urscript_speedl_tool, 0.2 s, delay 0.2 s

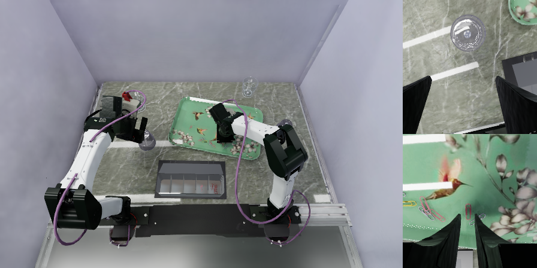R 114 915 514, 1 92 40, 100 -1 -1, 18. L -274 780 466, 15 83 54, 96 1 -29, 86. Camera 948, 1 86 52, 100 -1 0

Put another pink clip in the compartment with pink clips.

speedl(in_tool([-0.009, -0.001, 0.023, 0.00, 0.00, 0.00]), a=5) # right
rq_move(204) # right
speedl(in_tool([0.000, 0.000, 0.000, 0.00, 0.00, 0.00]), a=5) # left
rq_move(0) # left
